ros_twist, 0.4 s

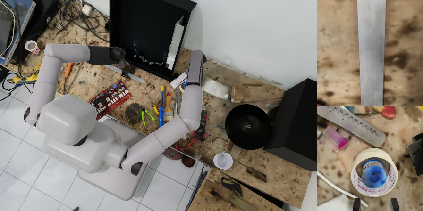R 549 -281 135, 1 1 -100, 50 87 1, 40. L 469 82 14, 0 -22 -98, 100 0 0, 26. Camera 18 -335 1482, 23 11 -97, 42 -91 0

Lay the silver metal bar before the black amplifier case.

right_twist: {linear: {x: 0.000, y: 0.000, z: 0.000}, angular: {x: 0.00, y: 0.00, z: 0.00}}
right_gripper: {position: 0.039}
left_twist: {linear: {x: -0.001, y: 0.000, z: 0.001}, angular: {x: 0.00, y: 0.00, z: 0.00}}
left_gripper: {position: 0.038}
